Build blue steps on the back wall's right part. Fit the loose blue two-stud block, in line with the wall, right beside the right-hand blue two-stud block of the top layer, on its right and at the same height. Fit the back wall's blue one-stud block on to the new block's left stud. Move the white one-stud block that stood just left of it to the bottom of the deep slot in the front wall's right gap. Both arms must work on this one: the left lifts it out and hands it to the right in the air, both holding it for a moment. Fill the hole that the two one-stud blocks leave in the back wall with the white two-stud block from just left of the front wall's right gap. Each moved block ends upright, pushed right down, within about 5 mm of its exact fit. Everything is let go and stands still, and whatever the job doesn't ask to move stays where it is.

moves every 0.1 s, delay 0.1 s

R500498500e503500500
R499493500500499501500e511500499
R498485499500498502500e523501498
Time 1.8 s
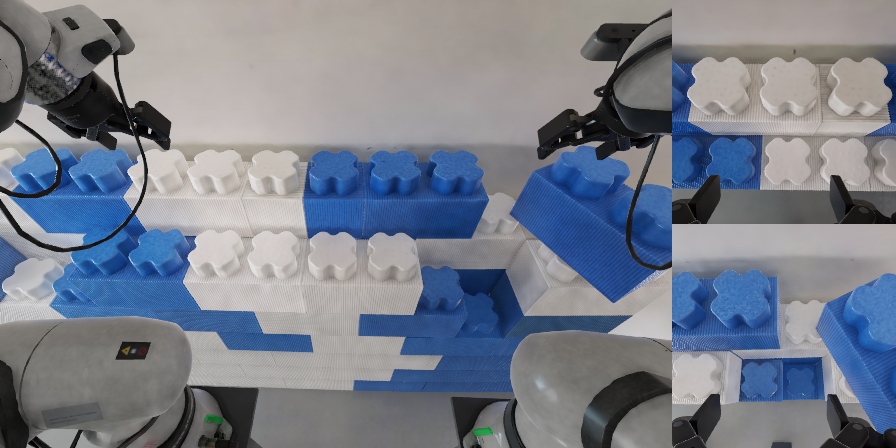C547 R592583360501589545600501496090e571537212 L415581369502588547600500496090e422538219

R499475499500498503500e539502498
R501466498500498505500e555503499
R505460498499498506500e570505502
R512460499498499507500e580507508
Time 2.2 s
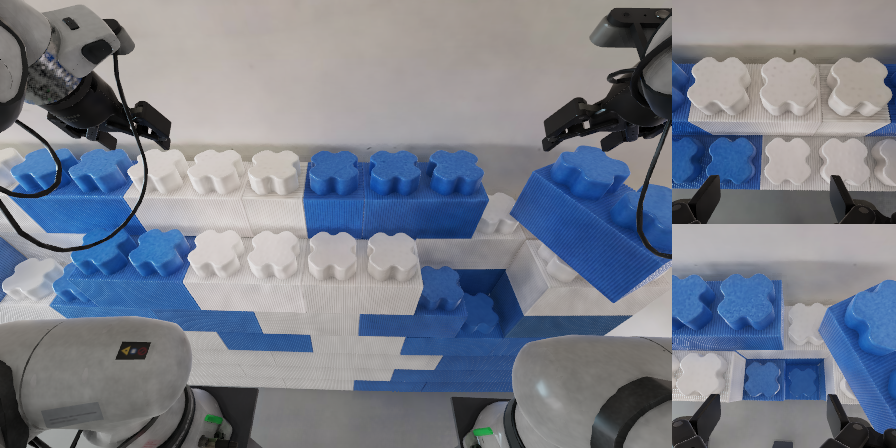C547 R592576359498589545600503499090e582538212 L415581369502588547600500496090e422538219

R522464501497500508500e587509516
R532471504495502508500e591511526
R541481509493505508500e592513536
R547493515490507508500e590515546
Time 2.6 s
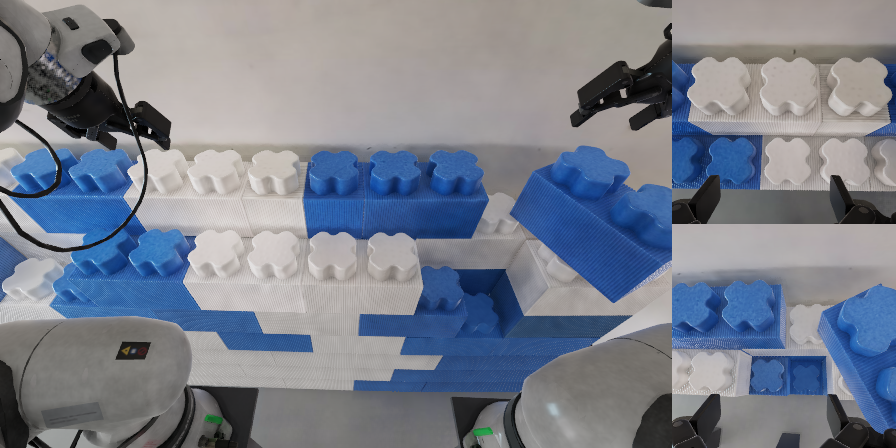C547 R601568361492591540600509498090e605539218 L415581369502588547600500496090e422538219

R551506522488509507500e586517555
R553519527486511506500e579519563
R552530532484512504500e571520569
R549539534483513502500e561521572
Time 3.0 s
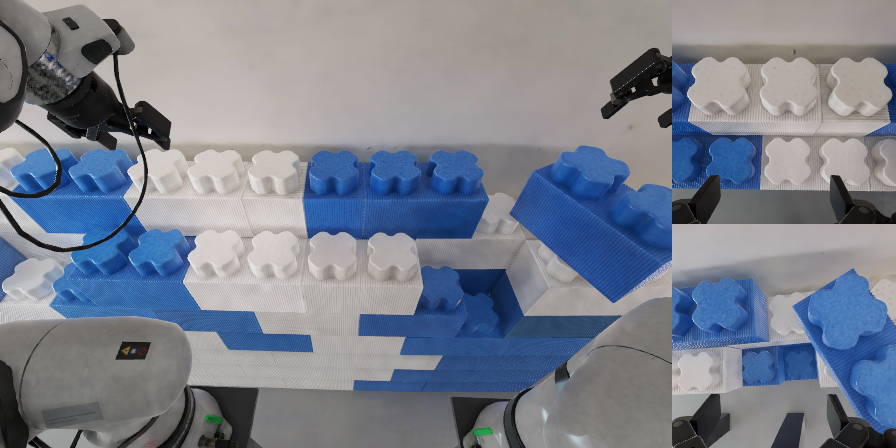C547 R617574368491596527598513486090e628542235 L415581369502588547600500496090e422538219

R545544534483513500500e551522572
R539545531483512498500e541522568
R533542527485512496500e532521561
R526537522487510496500e524519552
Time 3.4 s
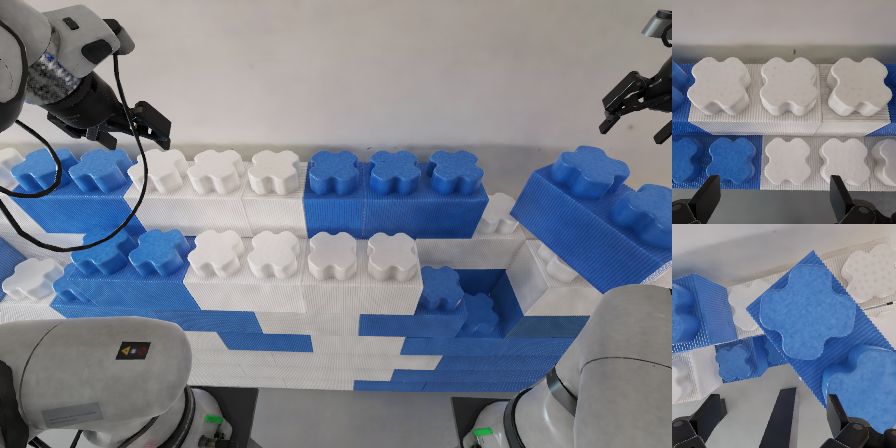C547 R631590378496600509596506473090e641546254 L415581369502588547600500496090e422538219

R520528517491509496500e518517540
R513517511494506498500e512515526
R508507505498504499500e509512513
R505500502500503500500
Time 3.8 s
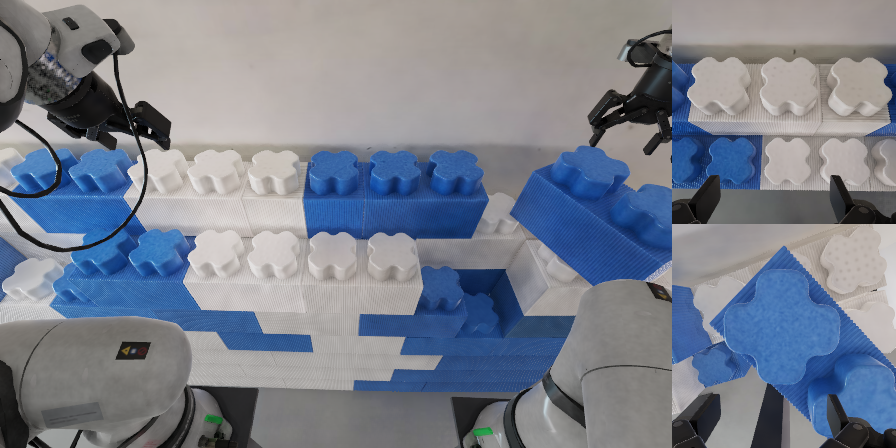C547 R635598382500600499594499467090e645548265 L415581369502588547600500496090e422538219

R503498500
R502498499
R501498500
hold
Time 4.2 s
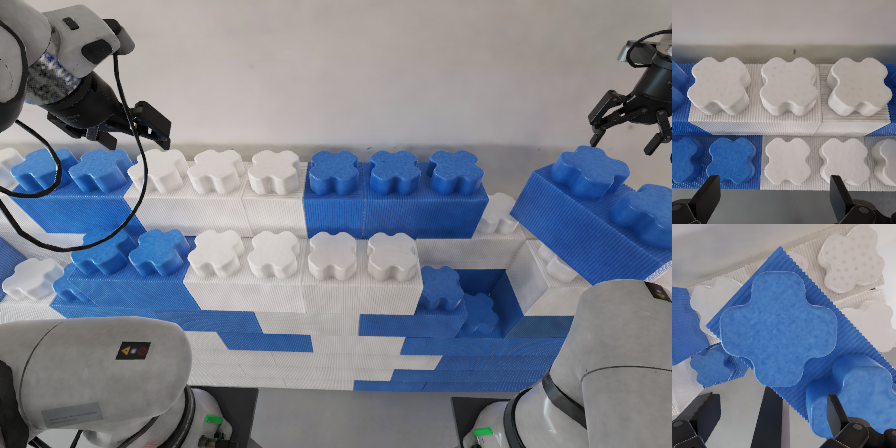C547 R636598382501600499594499466090e645549266 L415581369502588547600500496090e422538219

hold
hold
R498499500
R498500501
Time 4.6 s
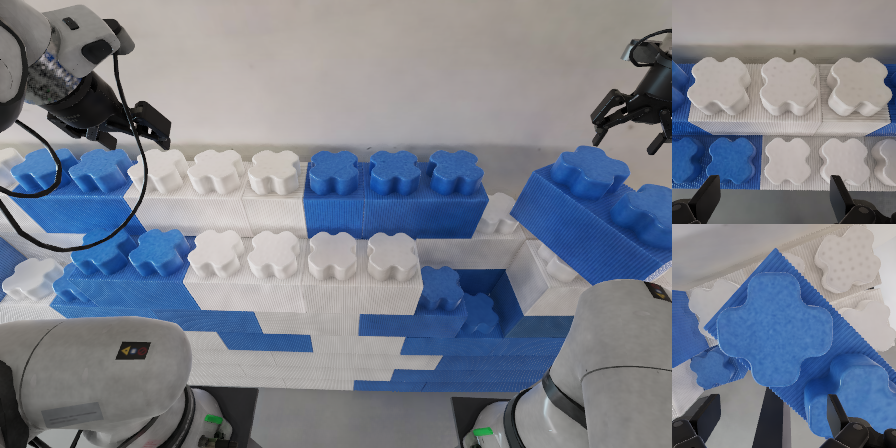C547 R637598382500600500593500464090e646550266 L415581369502588547600500496090e422538219

R498501500
hold
hold
hold
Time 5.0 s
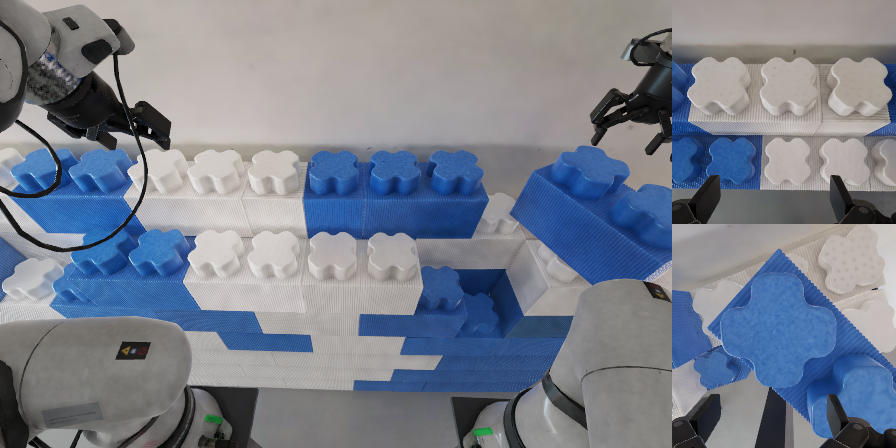C547 R636598382499600500594501465090e647552266 L415581369502588547600500496090e422538219

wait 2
R501515499
R501530499
R501540499
R499545501
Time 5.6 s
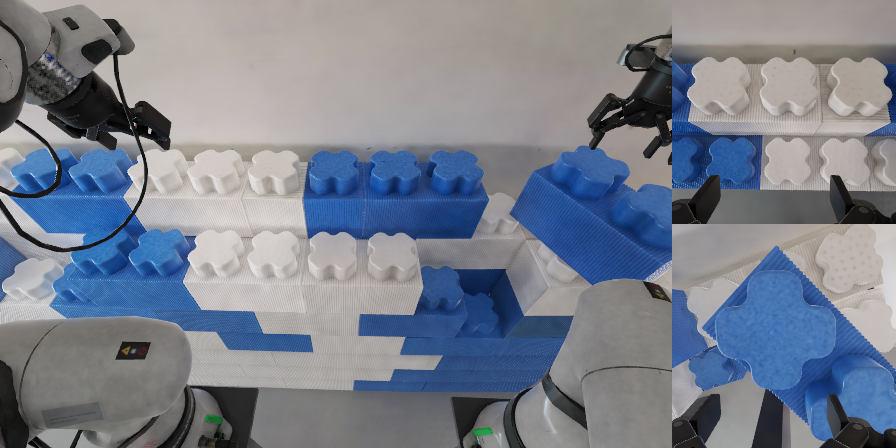C547 R636603382502600498594498465090e647552266 L415581369502588547600500496090e422538219

R499542501502499502500
R499536501502499503500
R499525500503500503500
R500521500503500502500
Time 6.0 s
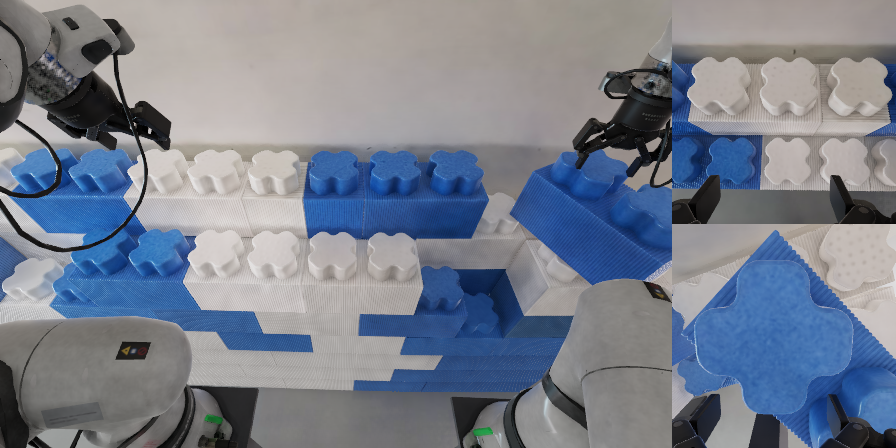C547 R636614382501600498594498466090e649556266 L415581369502588547600500496090e422538219

R501518500503501502500
R501517499
R501516499
R501515499
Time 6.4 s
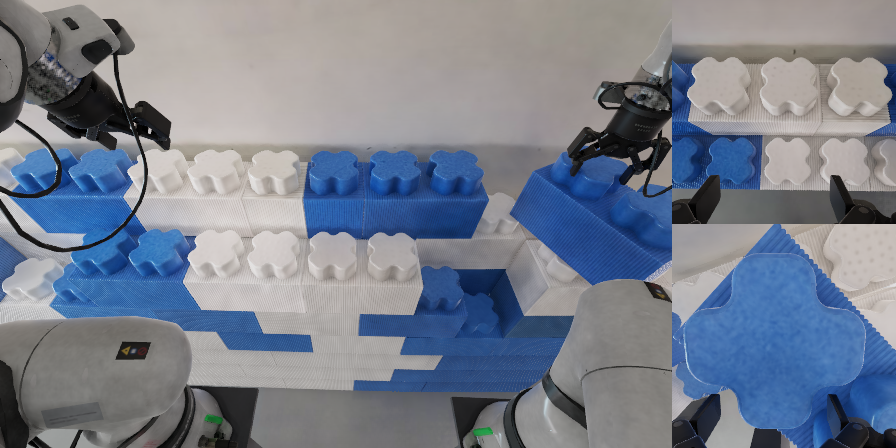C547 R636618382501600499594499466090e650558265 L415581369502588547600500496090e422538219

R502514500
R502514500
R502513500
R502511499
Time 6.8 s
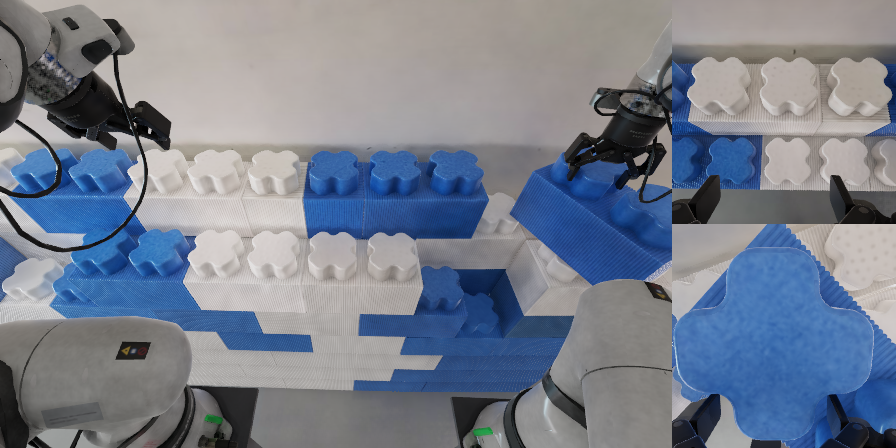C547 R636621382501600499594499466090e650558265 L415581369502588547600500496090e422538219

R502508499
R502506499
R502504500
R502504500
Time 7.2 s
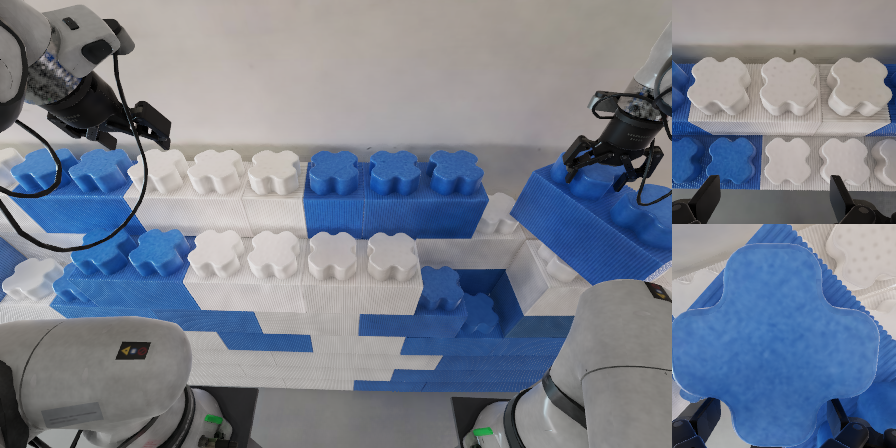C547 R636622382501600499594499466090e650559265 L415581369502588547600500496090e422538219

R502504499
R501503499
R500502499
hold
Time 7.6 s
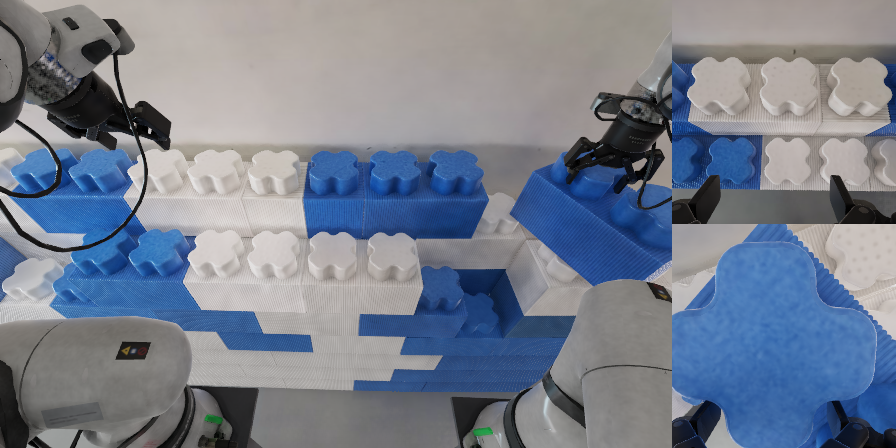C547 R636623382499600500594501465090e650559263 L415581369502588547600500496090e422538219

hold
hold
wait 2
R501499501499499500460
R501499501499499500460
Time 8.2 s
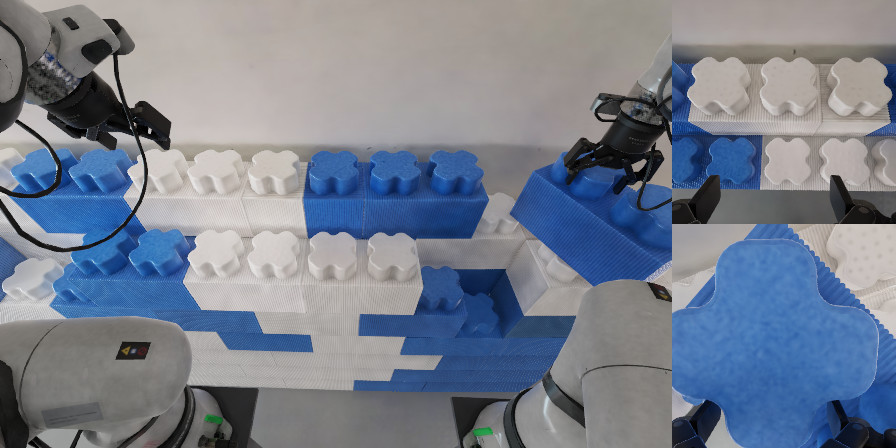C547 R636623382499600501594501465089e650560263 L415581369502588547600500496090e422538219

R501499501499499500460
R501499501499499500460
R501499501499499500460
R501499501499499500460
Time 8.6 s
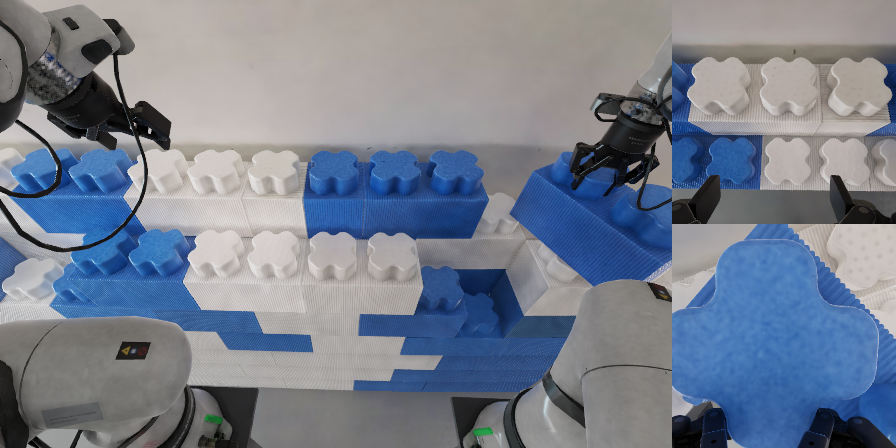C547 R636623382499600501594501465057e650560263 L415581369502588547600500496090e422538219

R501499501499499500460
hold
hold
hold
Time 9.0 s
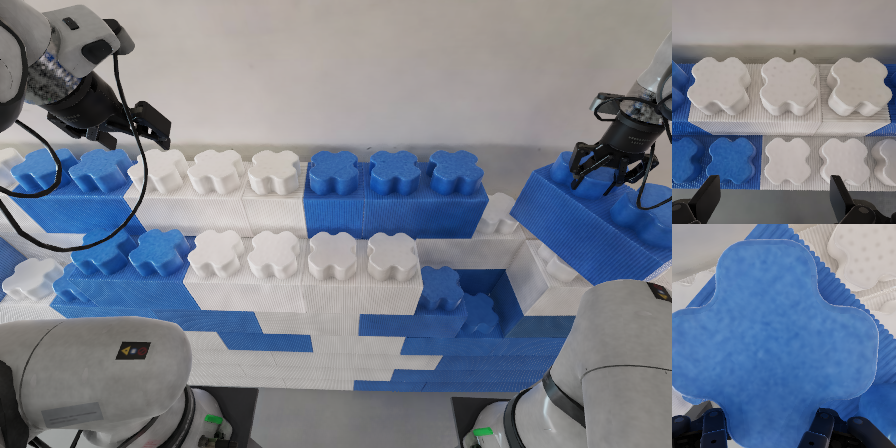C547 R636623382499600500594501466057e651560264 L415581369502588547600500496090e422538219

hold
R500491498
R500482498
R496479500500496499490
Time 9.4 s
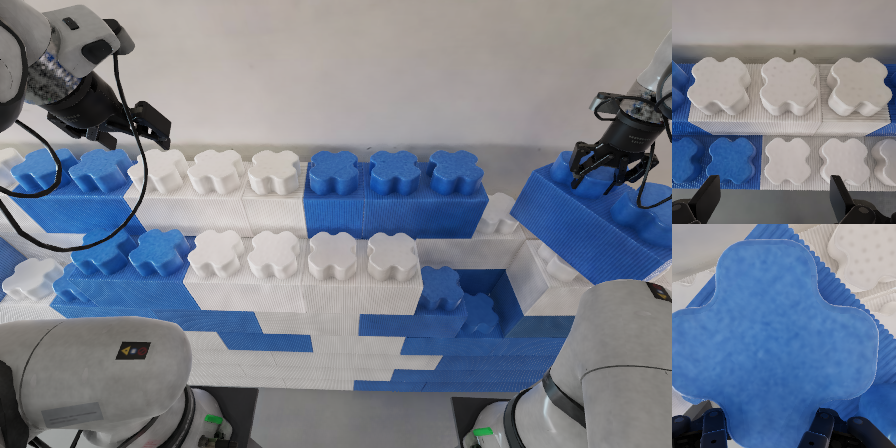C547 R636622383500600500594500466057e651560264 L415581369502588547600500496090e422538219

R492477503500491499490
R485482506500485500490
R481488509499481500490
R479492511499478501490
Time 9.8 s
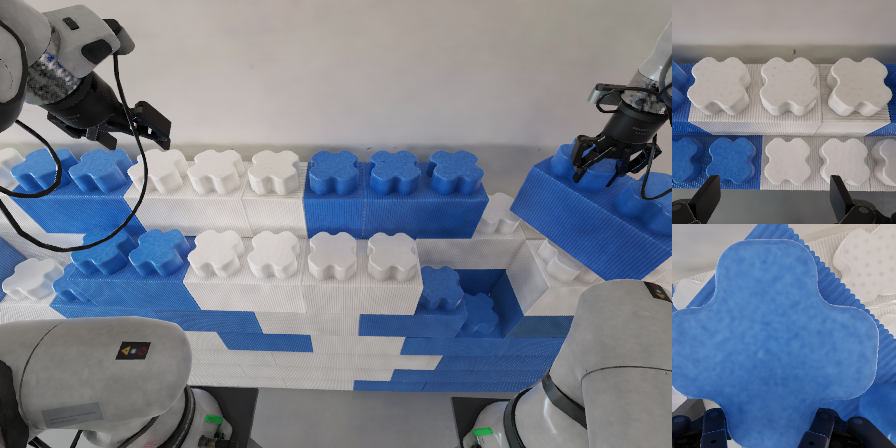C547 R634618385501600501598499479057e651559267 L415581369502588547600500496090e422538219

R479493511499477501490
R481494512499476501490
R482495512499476501490
R484496512499476501490
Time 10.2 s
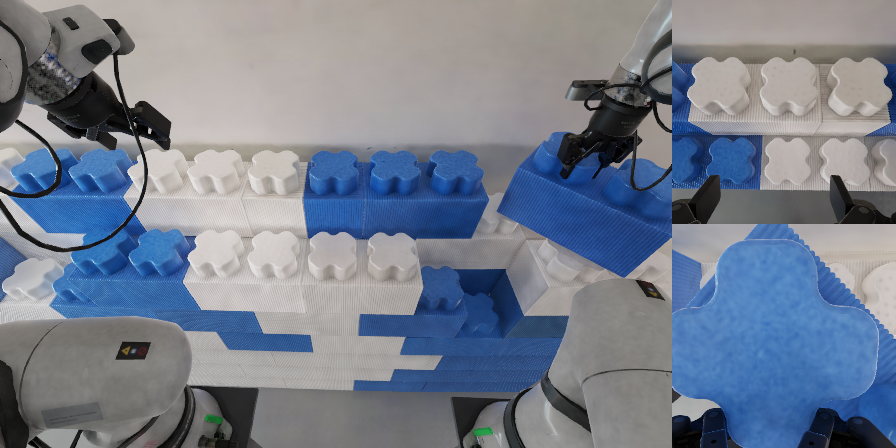C547 R628617389501600500600499505057e651559273 L415581369502588547600500496090e422538219

R486497512500476501490
R488497513500476501490
R491497514501476501490
R494497515501476500490
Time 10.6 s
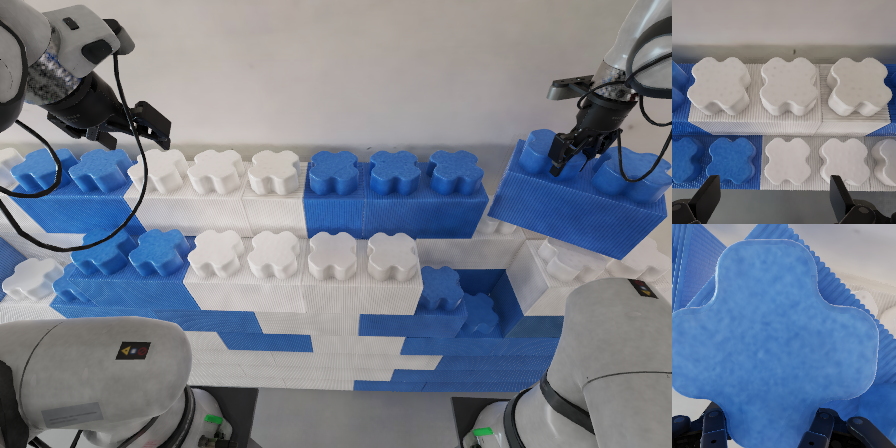C547 R624617392500600499595500530057e651559278 L415581369502588547600500496090e422538219

R496497516501476500490
R496498516501476501490
R496498517501476501490
R497498513501484501490
